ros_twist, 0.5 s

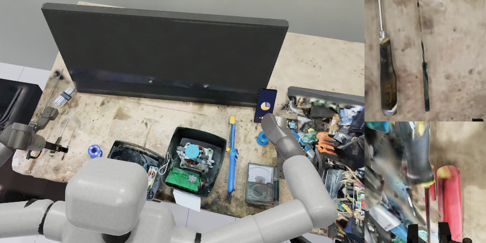R 467 -521 72, 15 -48 -86, 11 88 -47, 18. L 290 392 95, 29 -2 -96, -3 -100 1, 72. Camera -110 -185 1237, 47 10 -88, 20 -98 0

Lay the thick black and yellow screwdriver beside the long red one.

right_twist: {linear: {x: 0.004, y: -0.012, z: -0.019}, angular: {x: -0.01, y: 0.01, z: 0.00}}
right_gripper: {position: 0.018}
left_twist: {linear: {x: 0.000, y: 0.000, z: 0.000}, angular: {x: 0.00, y: 0.00, z: 0.00}}
left_gripper: {position: 0.072}
